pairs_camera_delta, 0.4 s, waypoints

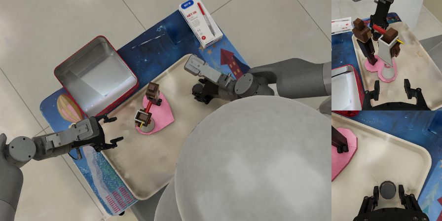R 104 -68 1235, -45 -9 89, 45 -88 14, 38. L -138 52 1091, 77 -18 61, 33 93 -15, 48. Camera 1241, 0 -16 -99

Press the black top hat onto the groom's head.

R: position x=-3 y=+1 z=+14 rotation rx=+0.0 ry=-0.1 rz=-0.1 grip=+1 | L: position x=+0 y=+0 z=+0 rotation rx=+0.0 ry=+0.1 rz=+0.0 grip=+1
